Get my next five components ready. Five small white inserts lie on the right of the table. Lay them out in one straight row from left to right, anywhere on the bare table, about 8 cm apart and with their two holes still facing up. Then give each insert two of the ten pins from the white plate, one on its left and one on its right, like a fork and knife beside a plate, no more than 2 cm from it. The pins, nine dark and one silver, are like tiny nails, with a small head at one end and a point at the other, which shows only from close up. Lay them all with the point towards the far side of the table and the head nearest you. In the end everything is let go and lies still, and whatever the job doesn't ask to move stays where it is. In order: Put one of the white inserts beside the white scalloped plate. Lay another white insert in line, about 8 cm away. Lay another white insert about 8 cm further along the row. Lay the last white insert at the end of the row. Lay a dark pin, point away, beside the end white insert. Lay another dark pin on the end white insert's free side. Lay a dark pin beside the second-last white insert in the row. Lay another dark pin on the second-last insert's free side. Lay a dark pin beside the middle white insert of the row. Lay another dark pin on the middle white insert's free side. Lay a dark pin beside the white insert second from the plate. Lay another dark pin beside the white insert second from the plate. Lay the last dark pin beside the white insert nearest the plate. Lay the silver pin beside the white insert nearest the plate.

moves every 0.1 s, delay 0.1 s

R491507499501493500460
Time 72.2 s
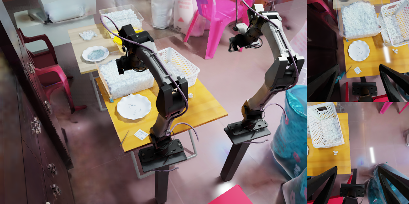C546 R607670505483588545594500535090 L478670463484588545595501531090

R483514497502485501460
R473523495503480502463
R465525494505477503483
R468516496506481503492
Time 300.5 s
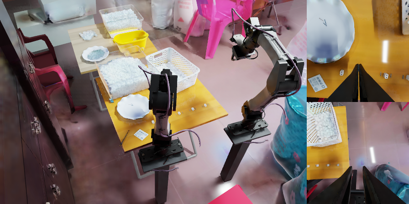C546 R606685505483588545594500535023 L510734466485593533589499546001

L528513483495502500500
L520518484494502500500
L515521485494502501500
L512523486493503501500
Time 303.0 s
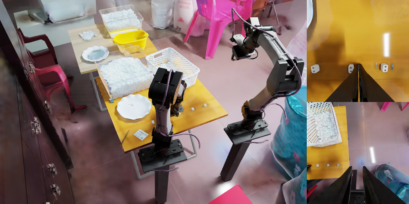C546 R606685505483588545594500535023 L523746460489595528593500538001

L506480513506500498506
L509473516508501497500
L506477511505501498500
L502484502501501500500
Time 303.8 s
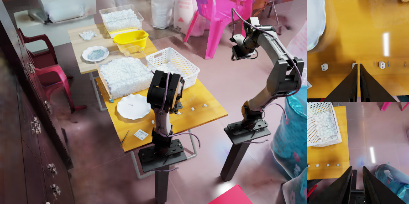C546 R606685505483588545594500535023 L520741461490596527594500534004

L482486510494532498525
L481488511494535498525
L478490512494536498513
L476492514494537498500
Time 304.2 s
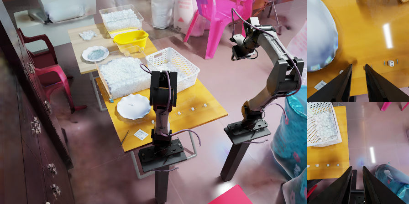C546 R606685505483588545594500535023 L510738464495597523599502514028

L474493515494538498500
L473494515495538498500
L473495515495538499500
L473495515495537499500
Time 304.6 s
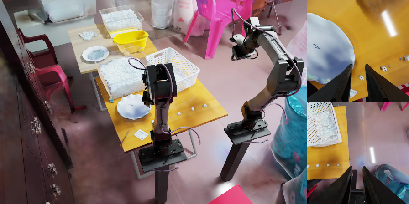C546 R606685505483588545594500535023 L498737469500599516599502486029

L472496515495537499500
L471497515495536499500
L472499513495535499500
L474500512495535499500
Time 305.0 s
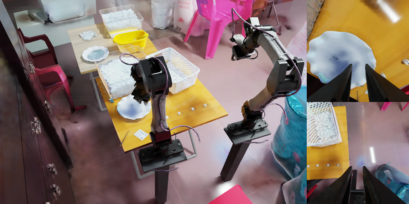C546 R606685505483588545594500535023 L486737475502599510590503457029

L476501510495535499500
L479501509495532499500
L486500505496526499500
L490501503496523500500
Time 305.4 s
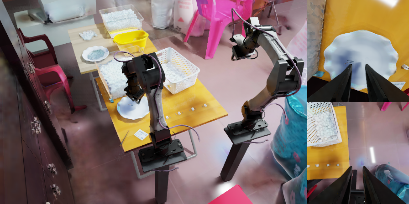C546 R606685505483588545594500535023 L477739479503600505575502434029

L492501502497521500500
L492502503497519500500
L493501503497517499500
L495502502497516499500
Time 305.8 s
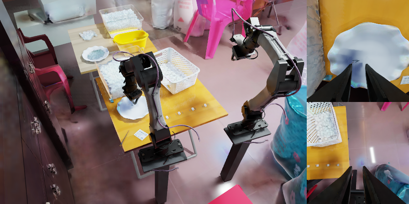C546 R606685505483588545594500535023 L473740480501600502562501422029

L497503502497515499500
L497504501497515500500
L497505501498515500500
L498503502498513499500
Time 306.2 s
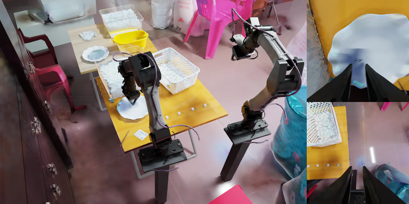C546 R606685505483588545594500535023 L471742481500600500552500415029

L499501503499510499500
L500499503500506498500
L501498503500504498500
L501498503500503498500
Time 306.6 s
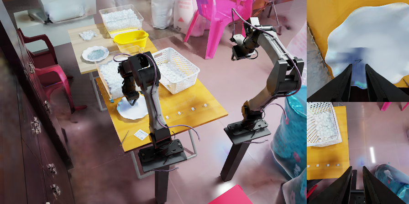C546 R606685505483588545594500535023 L470742480499600499545499411029

L502498503500503498500
L502499502
L504500499
L504500498
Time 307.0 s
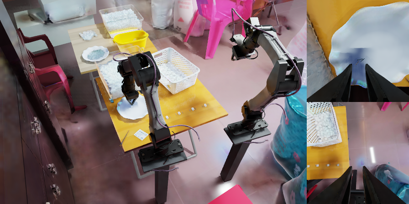C546 R606685505483588545594500535023 L469742481499600499543500410029

L504500499
L503500500
hold
hold
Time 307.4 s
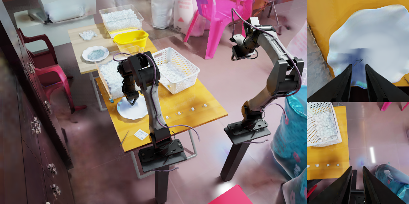C546 R606685505483588545594500535023 L470742481500600498543498410029

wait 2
L502502501501499500500
L503504501501498500500
L504505501
L504507501500497500500
L504510500500496500500
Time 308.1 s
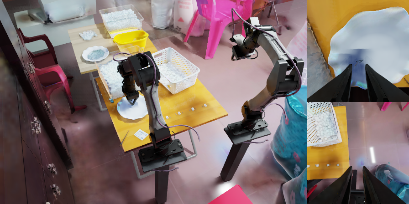C546 R606685505483588545594500535023 L470742481501600499543499410029

L504510499500496500500
L504510499
L504507499
L504506499
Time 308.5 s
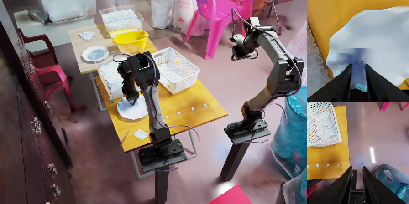C546 R606685505483588545594500535023 L470743481501600499546499411029

L504505499
L504505498
L504505498
L504504498
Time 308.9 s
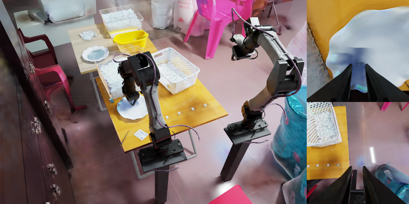C546 R606685505483588545594500535023 L471744481501600499546499411029

L502502500
hold
hold
hold
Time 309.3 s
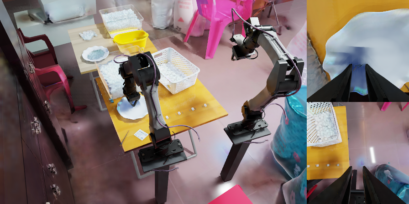C546 R606685505483588545594500535023 L472745481501600499547499412029

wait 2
L498500499
L496500499
L495501499
L496502500
L497502500
L497503500
L497502500
L497503500
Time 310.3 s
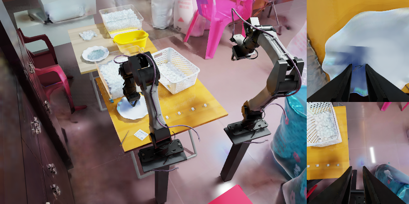C546 R606685505483588545594500535023 L471745481501600499547499412029

L498503500
L498504499
L498504499
L498504499
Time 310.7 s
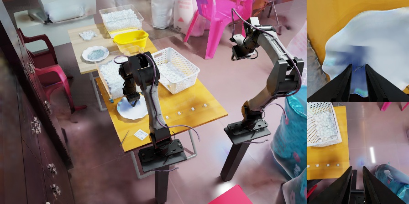C546 R606685505483588545594500535023 L471746482501600500547499412029

L498503499
L498503499
L498503499
L498503499
L498502499500500500485
L498502499500500500485
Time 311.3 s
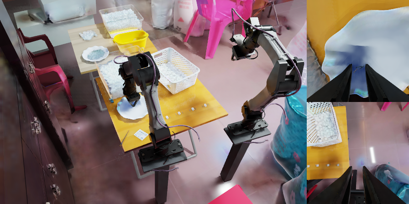C546 R606685505483588545594500535023 L471746482501600500547500412025

L499502497499500500492
L499502497
L499502498
L499502498
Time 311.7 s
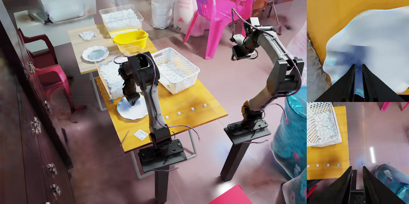C546 R606685505483588545594500535023 L471746482501600500547500412015

L497496501500500501500
L496490505502500502500
L494483508504500503500
L492476511505500503500
L494476508504500503500
L496476506502500502500
L499478503
L500479501500500501500
L501480500500500501500
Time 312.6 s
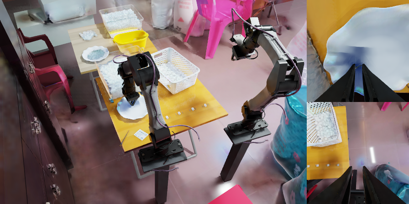C546 R606685505483588545594500535023 L471745481501600499547499412015

L501479501
L499480504
L498480506503500502500
L498480507503500502500
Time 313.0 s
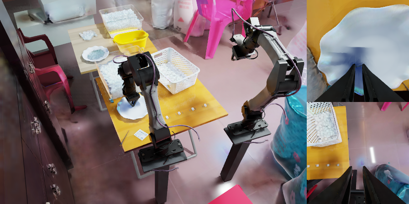C546 R606685505483588545594500535023 L471745480503600496547496412015

L497480507503500502500
L497480508503500503500
L497482507504500503500
L499485505503500502500
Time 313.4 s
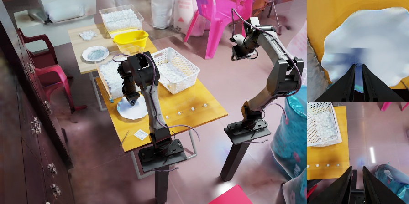C546 R606685505483588545594500535023 L471743480502600497547496412015

L499491503
L500497501
hold
hold
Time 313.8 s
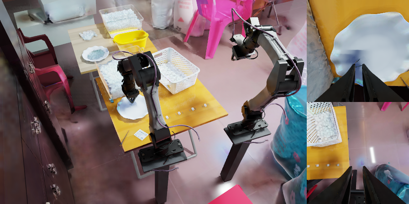C546 R606685505483588545594500535023 L470740481501600499547499412015

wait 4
L502499499499492501500
L505497499499485501500
L507496497499478502500
L509494495499475502500
L509493492498473502500
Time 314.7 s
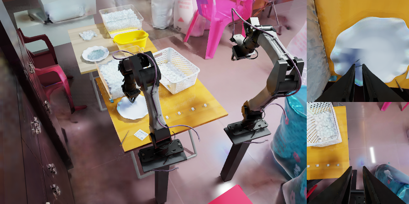C546 R606685505483588545594500535023 L471739481499600499558499419015

L509494491498471501500
L511496489498471501500
L513497488497470501500
L514497487497471501500
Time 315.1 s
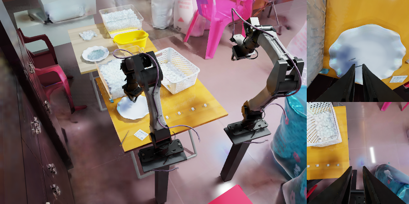C546 R606685505483588545594500535023 L474738479498600497578499437015

L514496488498470501500
L515497486498470501500
L515497486497470501500
L517497486497470501500
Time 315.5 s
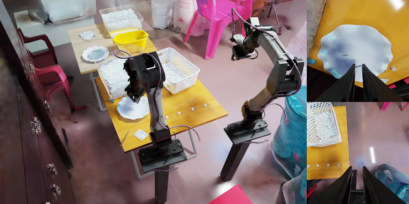C546 R606685505483588545594500535023 L478736476499600495592499461015

L517498486497470501500
L518498485497470501500
L518498485497470501500
L519498485497470500500
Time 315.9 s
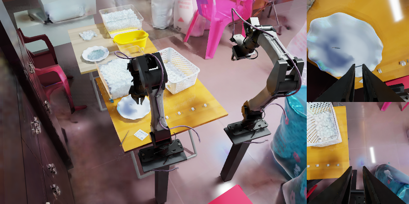C546 R606685505483588545594500535023 L483736472499600492599500487015

L520499485497470500500
L521500486497470499500
L522500486498470499500
L522500486498470498500
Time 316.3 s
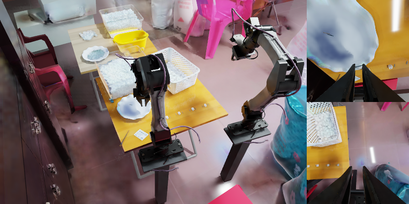C546 R606685505483588545594500535023 L489735468501599490599501515015

L522500486498470498500
L522500488498470498500
L523501488497470498500
L523502488497470498500
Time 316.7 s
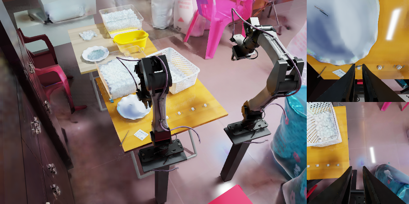C546 R606685505483588545594500535023 L495735464504599489591501541015

L522502488497470498500
L521502489497470498500
L521503491498470498500
L520503492498469498500
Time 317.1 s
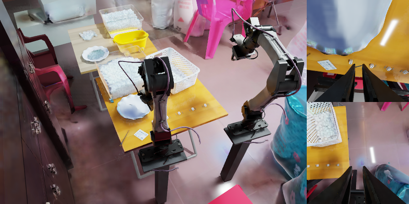C546 R606685505483588545594500535023 L501735461508599488576501564015

L519504493499469498500
L518504495499469498500
L518505496500470498500
L517505497500470497500
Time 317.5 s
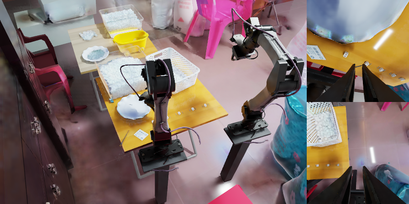C546 R606685505483588545594500535023 L506736458513599490555502583015

L516506498500470497500
L515506499500470497500
L515507499500470497500
L513507500500470497500
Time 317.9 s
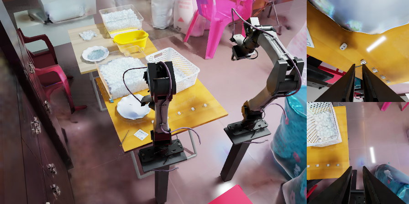C546 R606685505483588545594500535023 L511737456517598494530501595015

L512508500500470497500
L509509502500470497500
L508510502500471497500
L505512503500479498500
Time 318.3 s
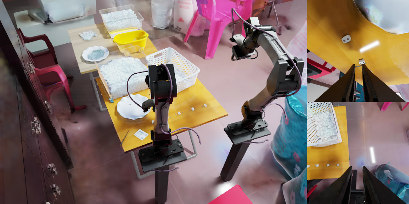C546 R606685505483588545594500535023 L514739455520598498502501600015

L504513504501487498500
L503513504501493499500
L503513503500496499500
L503514501
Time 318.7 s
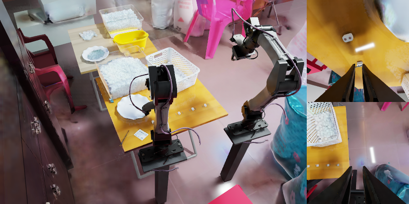C546 R606685505483588545594500535023 L514742456521598503488499599015

L503515499
L503515498
L504514498
L504511498
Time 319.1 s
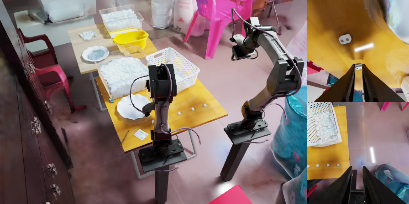C546 R606685505483588545594500535023 L514744457521598504487499599015

L503509497
L502508497
L502508496
L502508495
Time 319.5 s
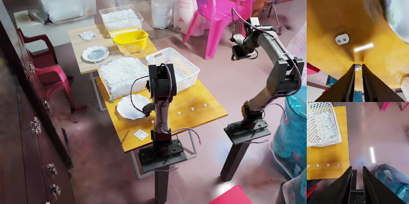C546 R606685505483588545594500535023 L515745457521598504487498599015

L502507495
L502506496
L502503498
hold
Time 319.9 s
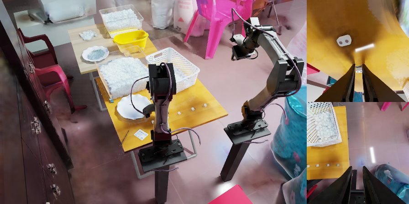C546 R606685505483588545594500535023 L515746456521598502487501599015

hold
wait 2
L499495505502500500507
L498490510505501501507
L497484513506500501500
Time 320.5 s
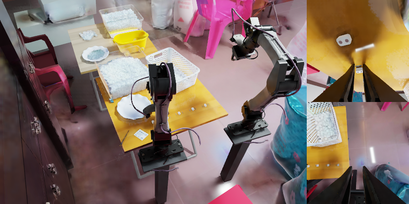C546 R606685505483588545594500535023 L515747456522598502487501599019

L497478517508500501500
L498478512506501501500
L499482504502501501500
L493483497497504507500
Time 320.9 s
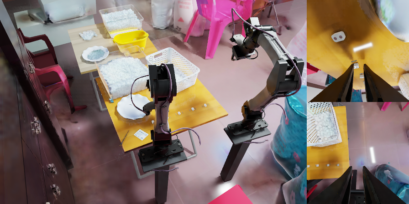C546 R606685505483588545594500535023 L515743459521598506487496599021

L487480496494508513500
L474478506496511518500
L461480513497512522500
L465488509497510518500
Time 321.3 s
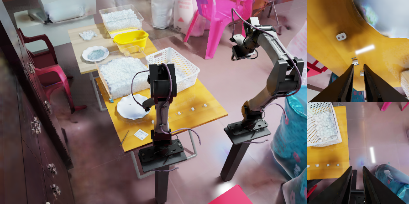C546 R606685505483588545594500535023 L513738460513599502493498600021

L461493509497510518492
L457494510497510518492
L456493515499510518495
L453492520500511518500
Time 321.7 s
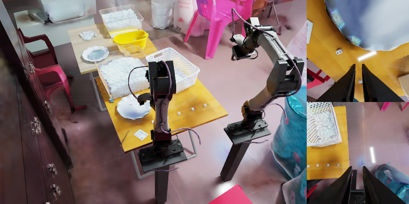C546 R606685505483588545594500535023 L503737464498600500501500600014

L451493521501512519500
L452494522502512519500
L451495525503513520500
L450496527504513521500
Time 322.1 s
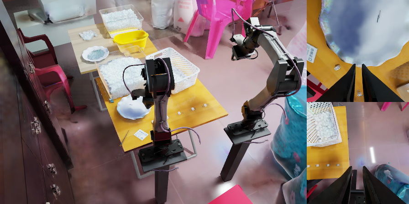C546 R606685505483588545594500535023 L492737468484599501510501599013

L454495527504512519500
L456496526505511519500
L461495525505511519500
L464495523505510518500
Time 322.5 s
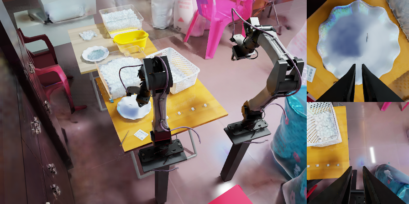C546 R606685505483588545594500535023 L482739474471596505520501598013

L468496519504508516500
L475496512503505512500
L478499508503505512500
L481500506502505512500
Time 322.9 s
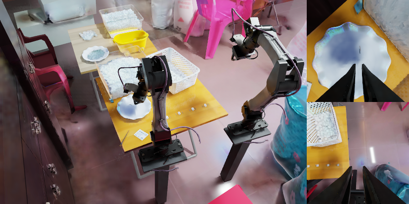C546 R606685505483588545594500535023 L476739478463592511528500596013

L481501506502505512500
L481500508503505512500
L481500509503504512500
L481500508503504512500
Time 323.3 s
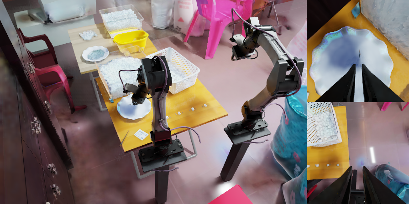C546 R606685505483588545594500535023 L474741479458589515532500595013

L482499508503503511500
L485497506503502509500
L486495505502501507500
L487494504502500506500
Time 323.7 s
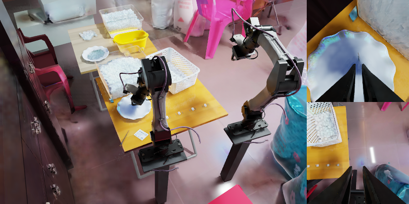C546 R606685505483588545594500535023 L472743480454587518536500593013

L488494503501500506500
L489494503501499505500
L489495502500499505500
L491495502500499504500
